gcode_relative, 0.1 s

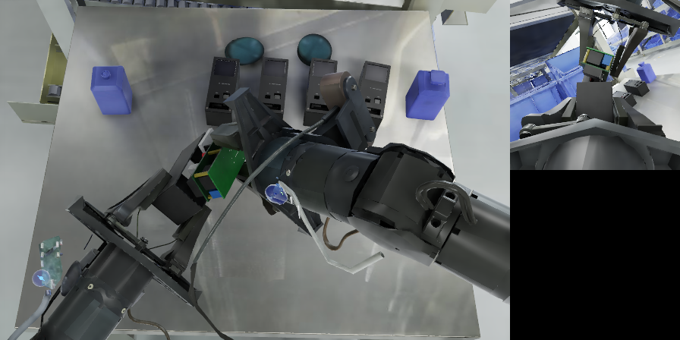R 237 33 215, 48 55 -68, 50 46 73, 34. L 200 95 181, 84 -54 0, -46 -72 -53, 40. Camera -4 20 712, 41 -1 -91, 1 -100 2

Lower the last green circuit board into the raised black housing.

T1 G91 G1 X-1.6 Y-0.9 Z-1.8 A-0.9 B0.4 C0.2 S0.0
T2 G91 G1 X-0.2 Y-0.5 Z0.2 A-0.2 B0.3 C0.0 S0.0
